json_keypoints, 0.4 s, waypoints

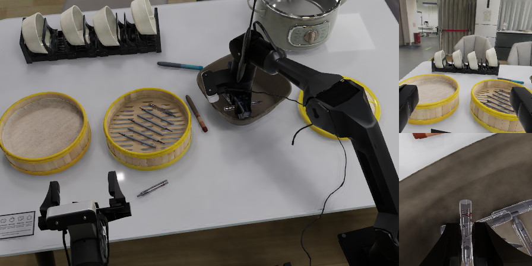R 450 -80 38, 6 3 -100, 100 3 6, 8. L 182 290 202, 100 0 2, 0 -100 1, 90. Camera -298 165 966, 59 -12 -80, -18 -98 1
{"right": {"points": [442.6, -84.0, 157.7, 436.0, -80.4, 37.1, 464.1, -79.6, 38.9]}, "left": {"points": [61.5, 289.7, 199.4, 181.7, 235.2, 202.7, 181.3, 345.0, 201.5]}}

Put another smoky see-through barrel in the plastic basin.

{"right": {"points": [442.7, -85.7, 165.9, 443.6, -81.5, 45.5, 463.5, -81.1, 47.3]}}
